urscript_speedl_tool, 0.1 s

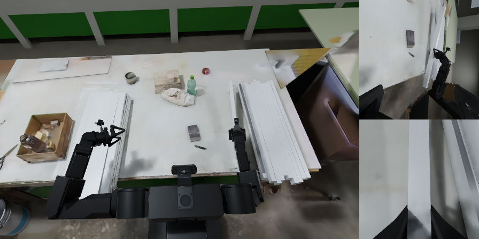R 354 1169 669, 15 71 69, 98 -18 -4, 24. L -338 962 533, 79 45 42, 47 -88 6, 89. Camera 1273, -1 84 55, 100 2 0

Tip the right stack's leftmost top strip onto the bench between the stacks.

speedl(in_tool([-0.027, -0.076, -0.043, -0.10, 0.04, -0.06]), a=5) # right
rq_move(255) # right
speedl(in_tool([0.000, 0.000, 0.000, 0.00, 0.00, 0.00]), a=5) # left
rq_move(26) # left
